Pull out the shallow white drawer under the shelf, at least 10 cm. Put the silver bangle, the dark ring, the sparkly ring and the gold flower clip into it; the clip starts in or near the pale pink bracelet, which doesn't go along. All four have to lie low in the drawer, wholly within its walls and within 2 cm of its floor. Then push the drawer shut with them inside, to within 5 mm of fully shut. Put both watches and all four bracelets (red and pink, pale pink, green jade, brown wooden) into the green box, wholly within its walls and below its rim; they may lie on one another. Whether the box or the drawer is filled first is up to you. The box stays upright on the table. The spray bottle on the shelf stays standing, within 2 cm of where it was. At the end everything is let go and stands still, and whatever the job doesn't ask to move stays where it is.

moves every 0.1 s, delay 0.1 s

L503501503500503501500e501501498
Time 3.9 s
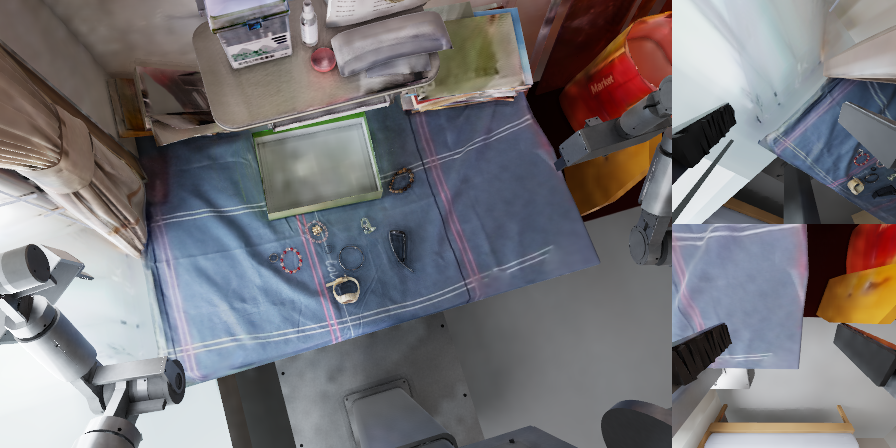C579 R634751334501600500596499530096e656734286 L376747263498600501555500584096e406734221

L512505511502511503500e506504494
L525510520504521506500e511507487
L541514526504529507500e515509482
L559518528505536507500e519510478
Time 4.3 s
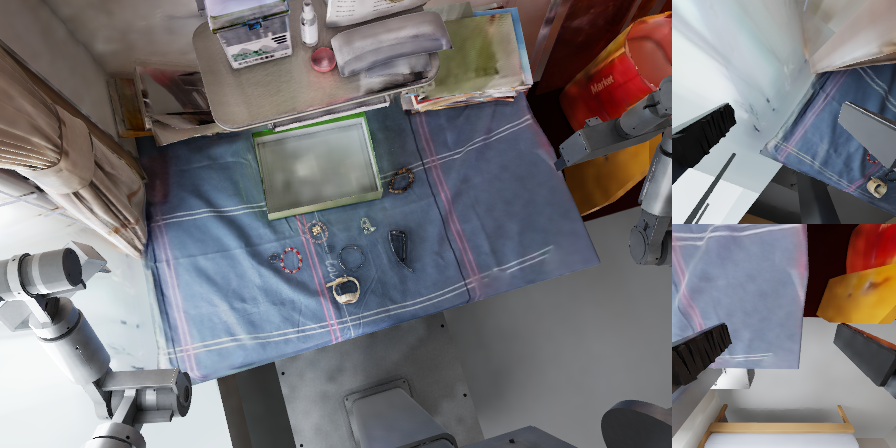C579 R634751334501600500596499530096e656734286 L385750270493599507573501568096e410736217

L578521526506541506500e523511473
L595522519507543504500e525510471
L607522509507544502500e525509470
L612520496506542499500e524507471
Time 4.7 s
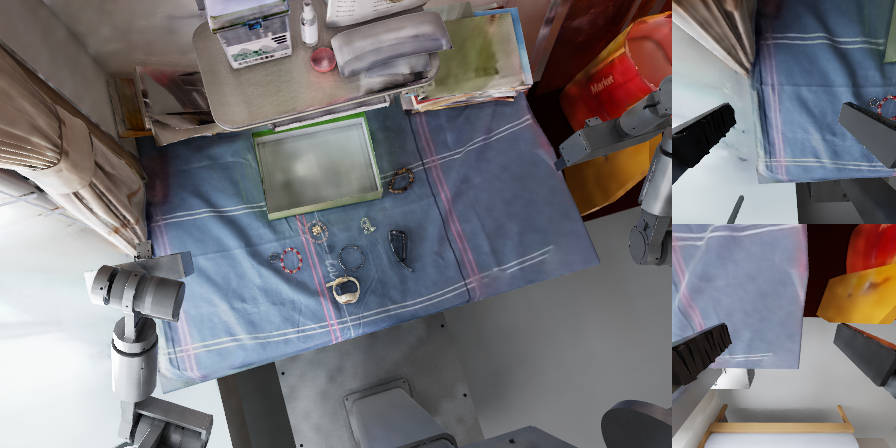C579 R634751334501600500596499530096e656734286 L422759280494597523599503511096e419740205

L608515484506538497500e523505472
L595510478505532497500e520503476
L572507478503523497500e515502482
L542503485502513498500e508501489
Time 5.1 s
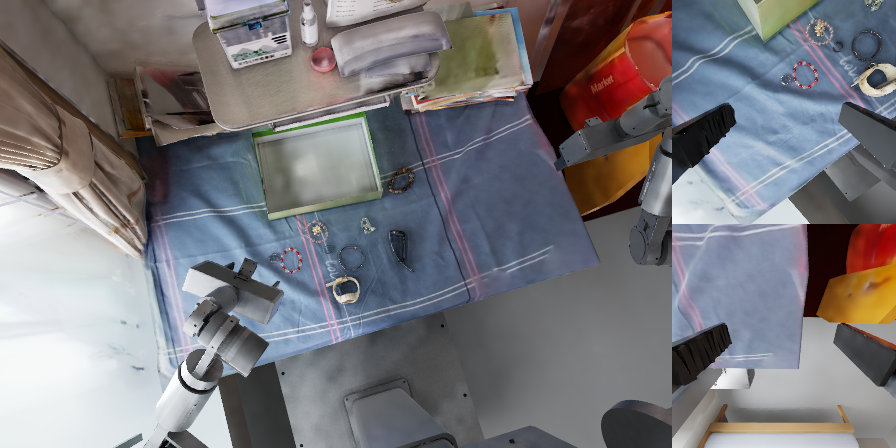C579 R634751334501600500596499530096e656734286 L466765274513594530591501458096e428742195

L515501494501505499500e503500496
L502501499
hold
hold
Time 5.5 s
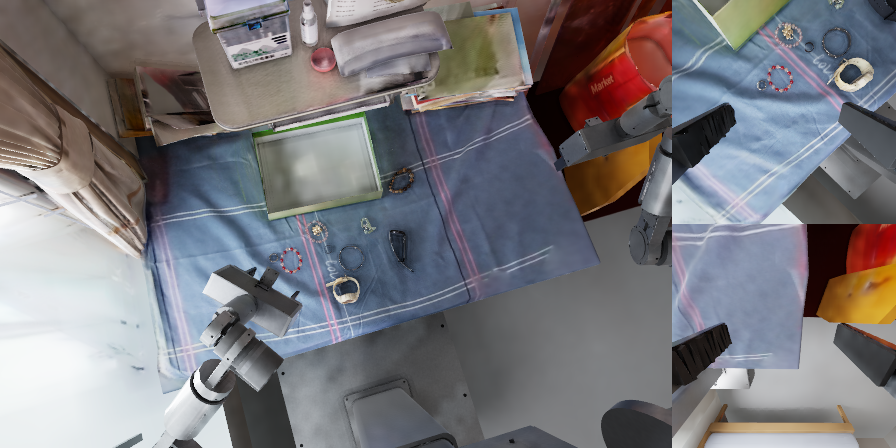C579 R634751334501600500596499530096e656734286 L473765271517594530587500451096e430742192

hold
L503502500499498500500e504499500
L510508501499493500500e510499497
L520516501499488500500e518498493
L529522499498485500500e525496491
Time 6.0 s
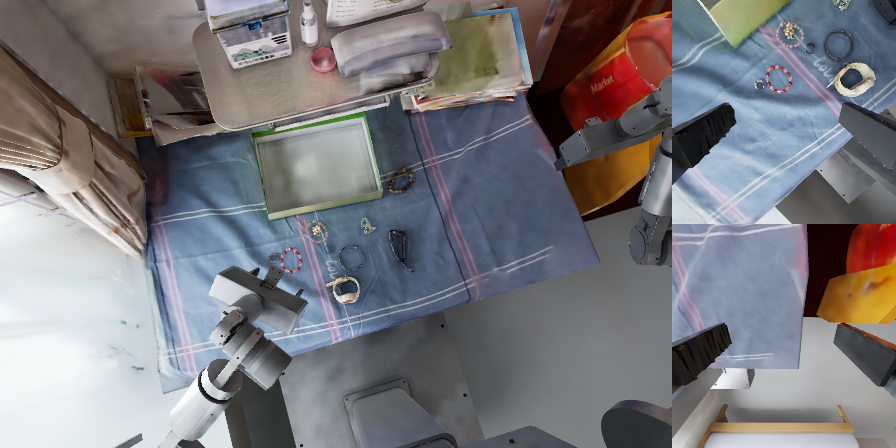C579 R634751334501600500596499530096e656734286 L476768272514594531591500458096e433742191

L536524498499482501500e530494489
L540523497501481501500e533492487
L543521495502483500500e533491486
L543518494504485500500e532490486
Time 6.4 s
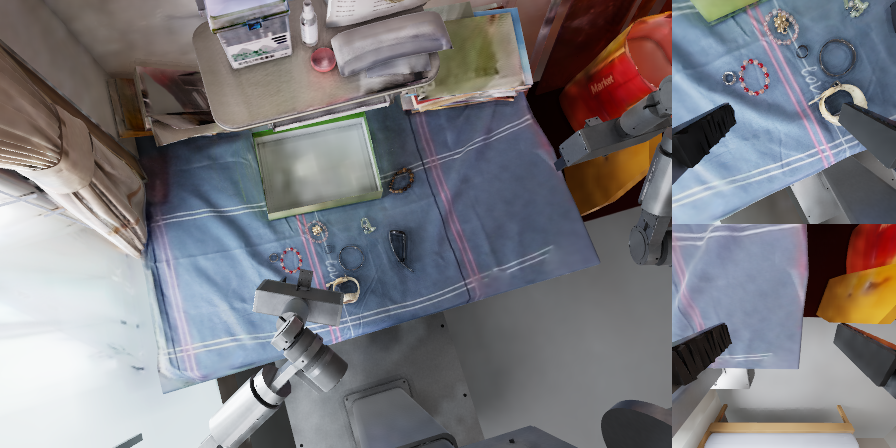C579 R634751334501600500596499530096e656734286 L492778271505594534599501485096e446739186

L541513493505487500500e530489487
L537508493504490500500e526489490
L530504494504493499500e520491492
L517502496503496499500e510495494
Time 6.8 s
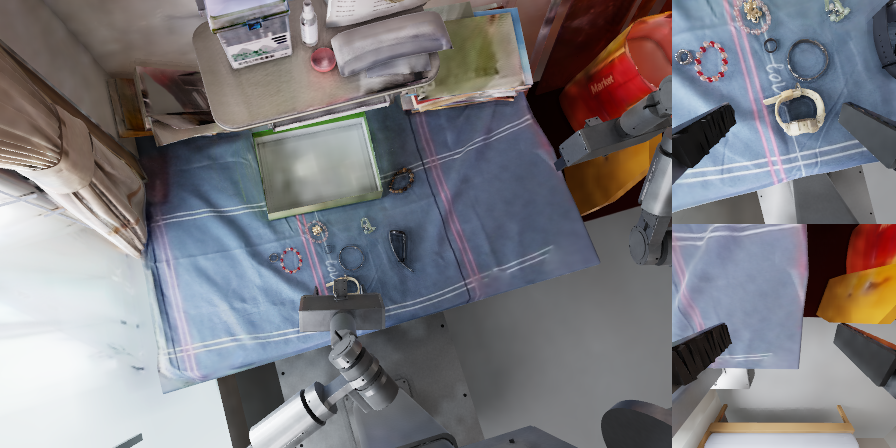C579 R634751334501600500596499530096e656734286 L509783269498591541600501504096e457735181

L506501498e504498498
hold
hold
hold
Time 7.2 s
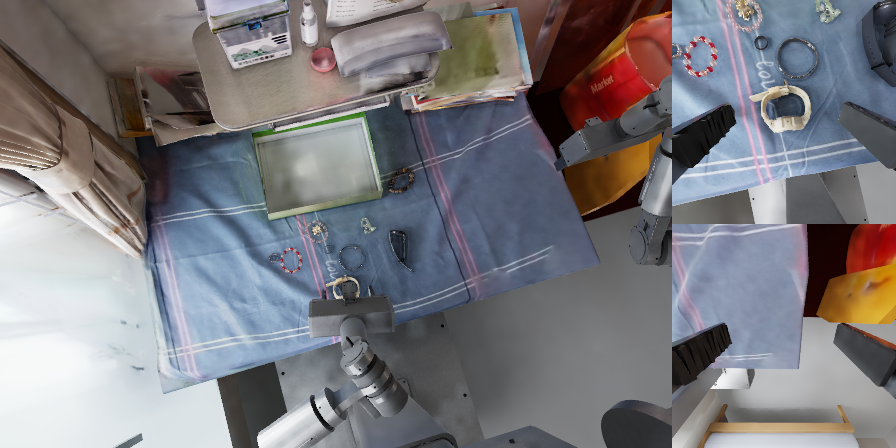C579 R634751334501600500596499530096e656734286 L511784268498591542600500506096e460734179

hold
L500502501500493500482
L499505502500487500482
L500508501500493500495e495501515
L501510500e485505517
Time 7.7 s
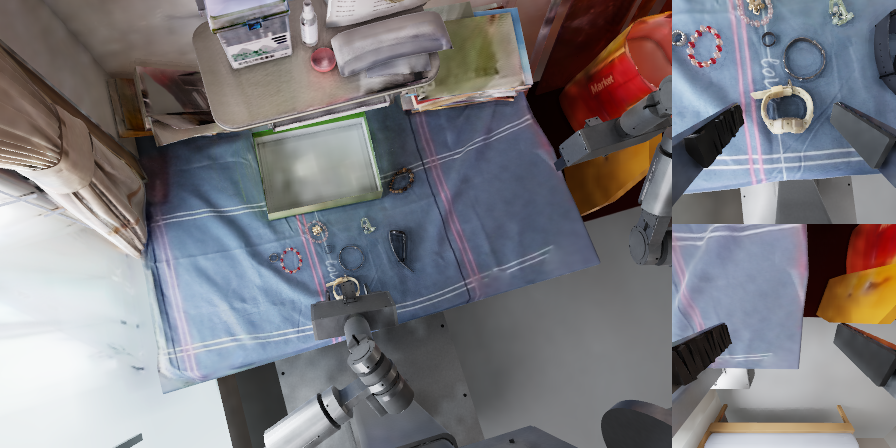C579 R634751334501600500596499530096e656734286 L512786268493591542599500517081e461733180

L498510502
L499509501
L500508500e490503513
L500508500500499500500e488503516
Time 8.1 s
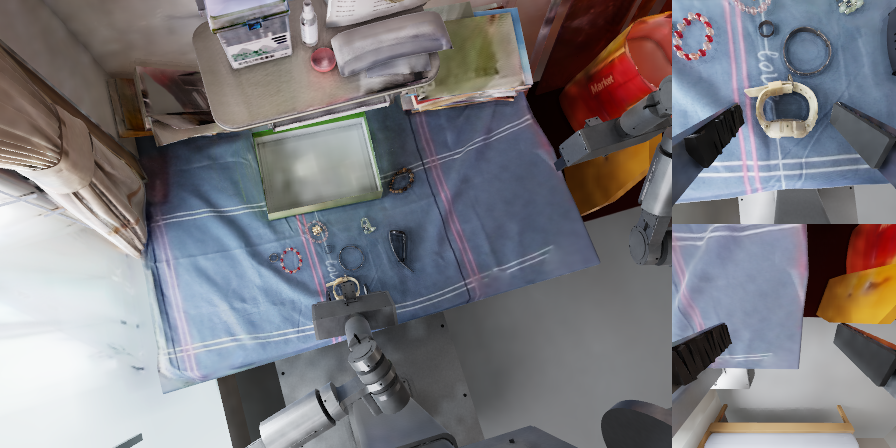C579 R634751334501600500596499530096e656734286 L512790268493591542598500517081e457734185

L498506503
L499506501
L500506500
L500504500e491501513
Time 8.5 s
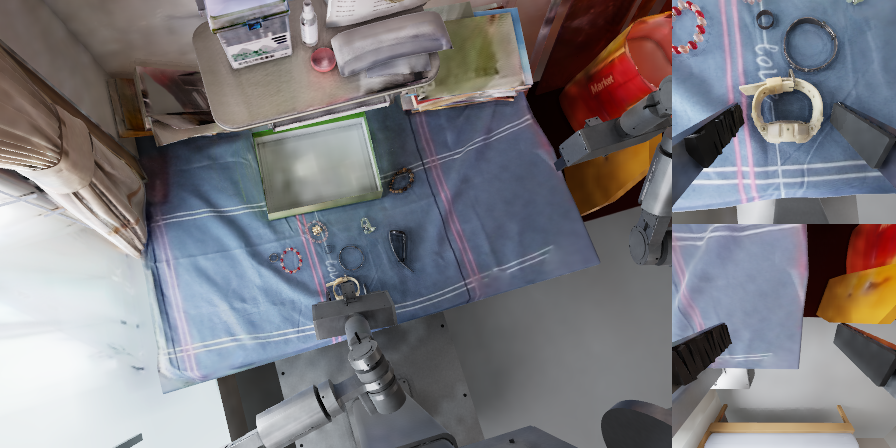C579 R634751334501600500596499530096e656734286 L511793269493591542598500518081e454735188

L500501500500500500460e491501513
L499499502500500501460
L500500500500500500460
L500500500500500500460
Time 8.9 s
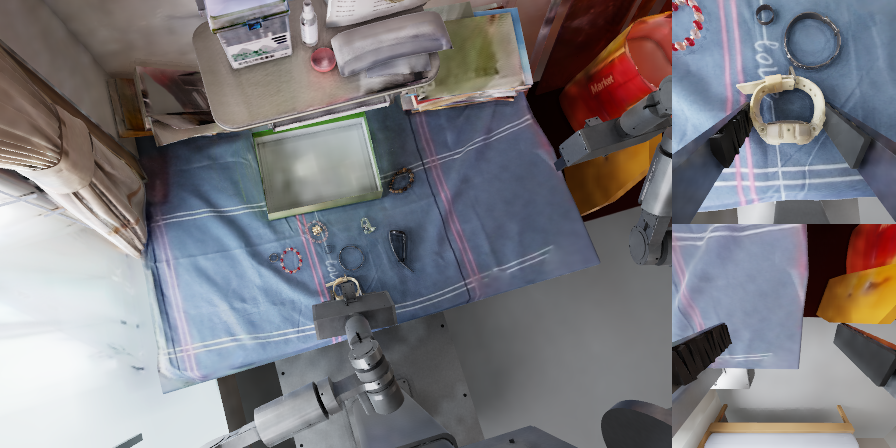C579 R634751334501600500596499530096e656734286 L511793269492591541598500518060e452735191

L499500500500500500460
L500494500
L500488500
L501486500
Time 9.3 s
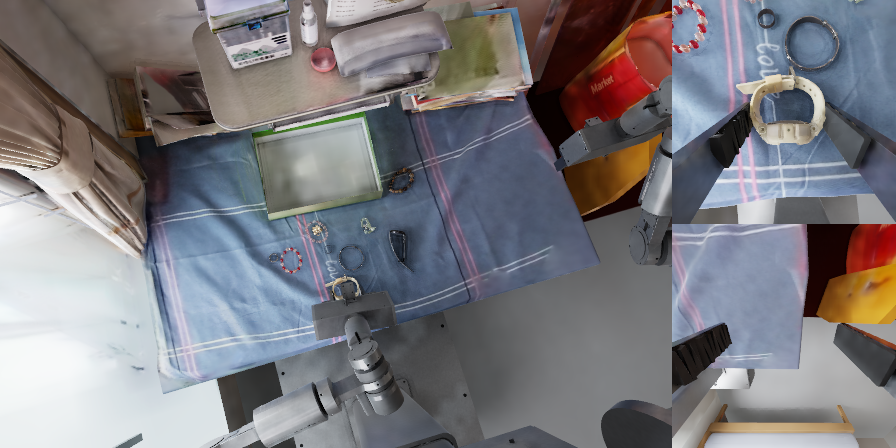C579 R634751334501600500596499530096e656734286 L511792268492591541598500518060e452735192

L501490500e494499513
L500497501e493500513
L499499502
hold
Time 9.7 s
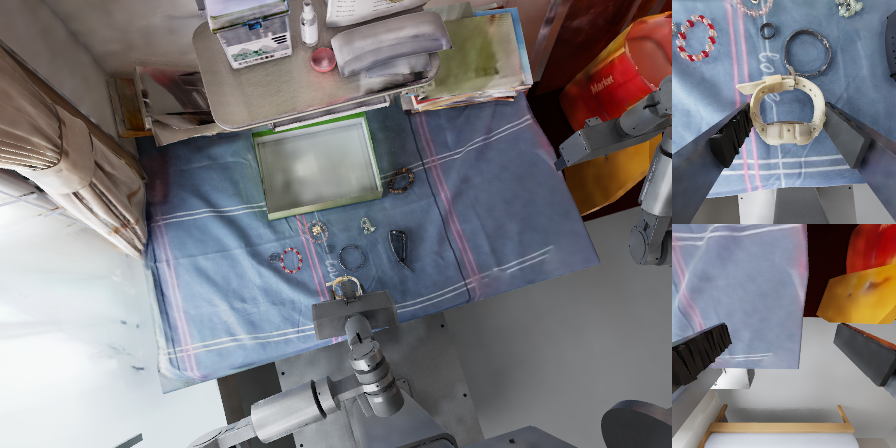C579 R634751334501600500596499530096e656734286 L511788269492591542598500518060e451735195

hold
L495497511e498499508
L483489540500503502490e494495527
L470476570500506503490e488489547
L463463585501507502490e484482558
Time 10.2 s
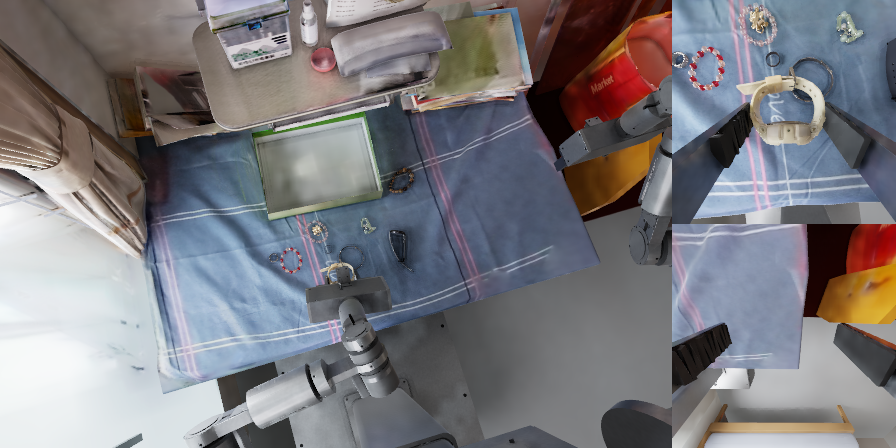C579 R634751334501600500596499530096e656734286 L506785281492591541599502514060e449733203

L463454586502507500490e482478558
L469454572502506499490e484477549
L480467545502504500490e490484531
L492487517e496494511
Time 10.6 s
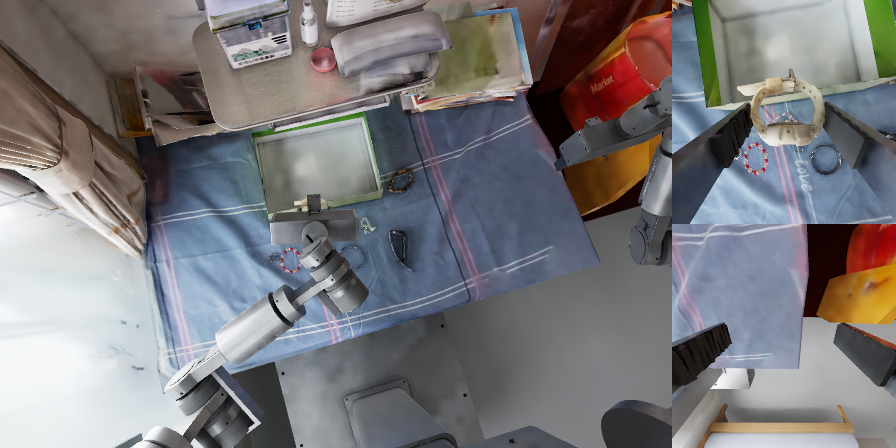C579 R634751334501600500596499530096e656734286 L493768313496590544600502504060e443725224

L499498503
hold
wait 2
L499502504500502500490e499500501
L496510516499505500490e498496506
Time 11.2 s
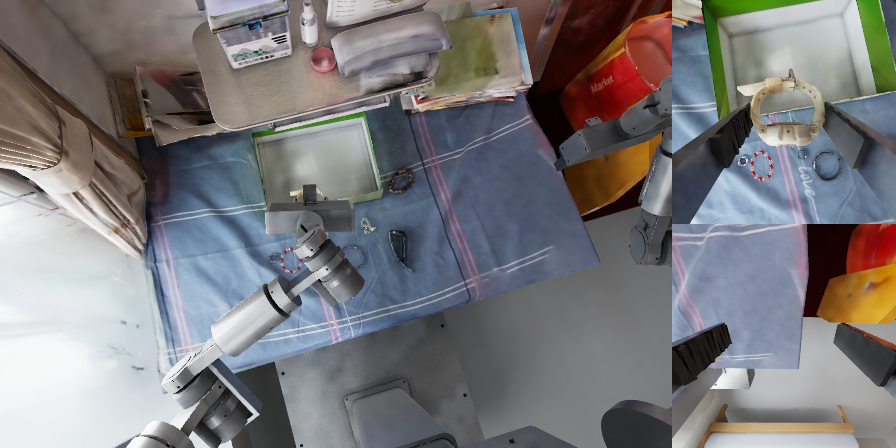C579 R634751334501600500596499530096e656734286 L492766316497590544600502503060e442723227

L491519530497509501490e498491513
L487524539497512501490e497487518
L484526543498513500490e496485520
L481527543499513499490e496484520
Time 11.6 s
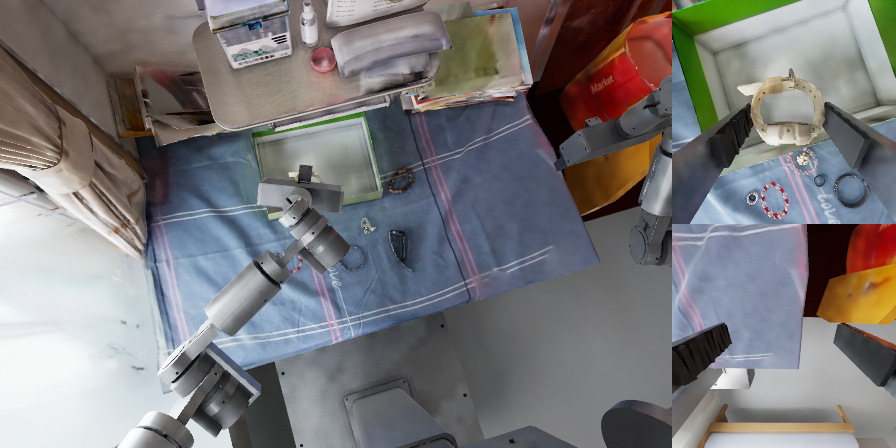C579 R634751334501600500596499530096e656734286 L488775330503591541599503486060e441719233

L481525538500512498490e496484519
L482521531500510498490e497485517
L485515523500507499490e498487514
L491508513501504499490e499492508
